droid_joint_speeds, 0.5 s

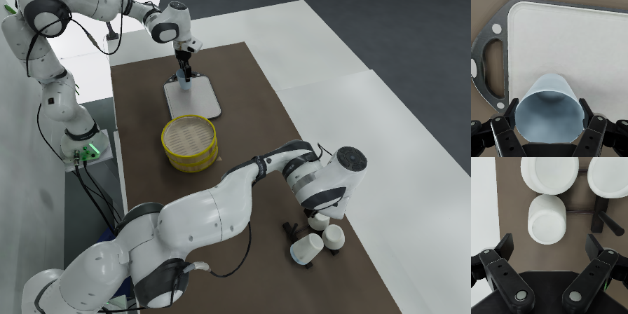R joints 9 45 -8 -55 7 107 87, 789 -325 148, 11 3 -99, -99 -11 -11, 88. L joints -5 2 14 -126 0 126 7, 508 528 99, -7 1 -100, 10 -100 -2, 76. Camera 396 -576 1003, 18 53 -83, 95 -32 0

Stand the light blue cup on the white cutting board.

[-0.01, 0.02, 0.00, 0.04, 0.01, -0.03, 0.00, 0.00, 0.00, 0.01, 0.00, 0.00, 0.00, 0.01, 0.00, 0.60]
